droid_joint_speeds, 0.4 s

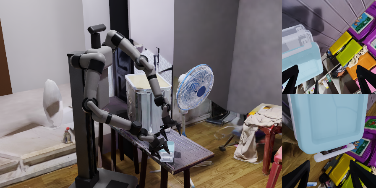R joints -6 36 -29 -88 -50 2 -34, 502 -166 77, 50 26 -82, 81 18 55, 60. L joints -59 -8 -120 -37 -120 -4 -2, 519 -23 127, 50 -31 -81, 86 19 47, 89. Camera 890 -1583 993, -33 88 -34, 94 35 0

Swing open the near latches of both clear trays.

[0.00, -0.06, -0.03, 0.01, -0.05, 0.02, -0.01, 0.34, 0.00, 0.00, 0.00, 0.00, 0.00, 0.00, 0.00, 0.01]
